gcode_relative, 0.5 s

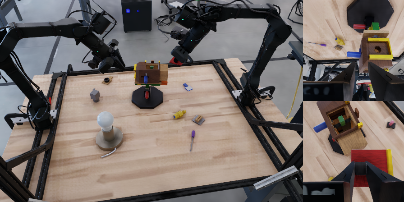R 93 -129 240, 25 42 -87, 81 -58 -5, 14. L 102 103 220, -11 -68 -73, 99 -16 0, 17. Camera -659 95 726, 72 -11 -69, -15 -99 0

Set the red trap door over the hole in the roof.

T1 G91 G1 X3.7 Y23.3 Z12.5 A0.8 B0.6 C6.2 S0.0
T2 G91 G1 X0.0 Y0.0 Z0.0 A0.0 B0.0 C0.0 S16.5
